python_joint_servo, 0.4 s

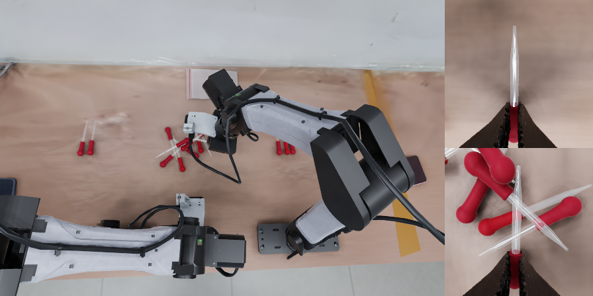R joints 33 100 55 -37 -11 -49, 249 -20 17, 2 24 -97, 99 -14 -1, 9. L joints -94 75 34 -49 -6 -94, 5 43 19, 10 0 -99, -2 -100 0, 9. Camera -5 29 717, 32 -9 -94, -4 -100 9
right.servo_j([0.575, 1.740, 0.963, -0.639, -0.197, -0.847])
right.gripper.move(0.009)
left.servo_j([-1.641, 1.315, 0.597, -0.854, -0.103, -1.634])
left.gripper.move(0.009)

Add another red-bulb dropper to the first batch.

right.servo_j([0.556, 1.649, 1.085, -0.867, -0.173, -0.715])
right.gripper.move(0.002)
left.servo_j([-1.621, 1.299, 0.615, -0.876, -0.094, -1.616])
left.gripper.move(0.024)
